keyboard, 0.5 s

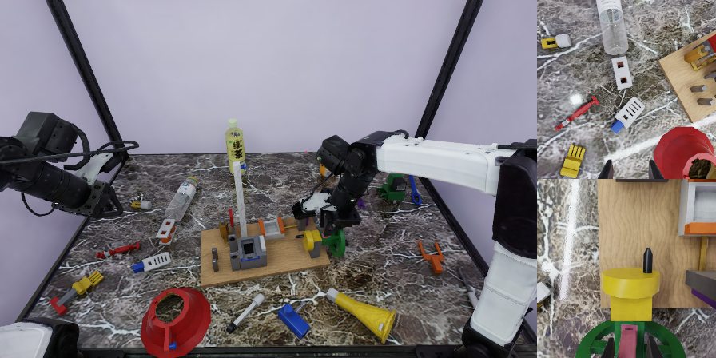R 137 541 442, -27 96 -3, -16 -2 99, 22. L -339 431 408, 22 88 42, 95 -10 -30, 26. Camera 653, -1 65 76, 100 1 0

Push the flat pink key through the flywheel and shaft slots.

R> f1 s1 x22 L> x1
